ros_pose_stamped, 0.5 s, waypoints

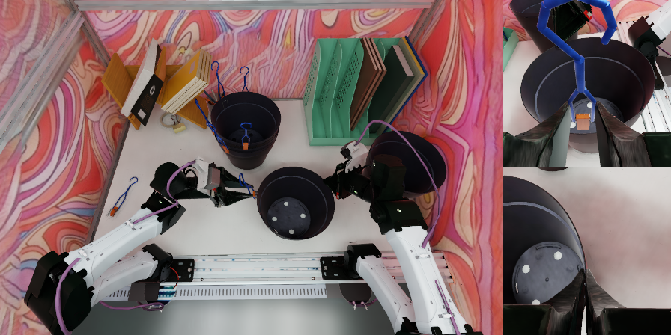R 228 -215 186, 71 51 -49, 48 -86 -19, 1. L 164 24 257, -1 -100 7, -99 1 -11, 23. Camera -111 15 849, 50 0 -86, -1 -100 -1
right_pose: {position: {x: 0.2280, y: -0.2154, z: 0.1862}, orientation: {x: -0.845, y: -0.172, z: -0.464, w: 0.205}}
right_gripper: {position: 0.0009}
left_pose: {position: {x: 0.1636, y: 0.0237, z: 0.2570}, orientation: {x: 0.450, y: -0.511, z: 0.543, w: 0.492}}
left_gripper: {position: 0.0231}

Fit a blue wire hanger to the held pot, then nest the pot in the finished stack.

right_pose: {position: {x: 0.2280, y: -0.2154, z: 0.1863}, orientation: {x: -0.844, y: -0.173, z: -0.464, w: 0.206}}
right_gripper: {position: 0.0000}
left_pose: {position: {x: 0.1676, y: 0.0201, z: 0.2361}, orientation: {x: 0.478, y: -0.507, z: 0.517, w: 0.497}}
left_gripper: {position: 0.0000}
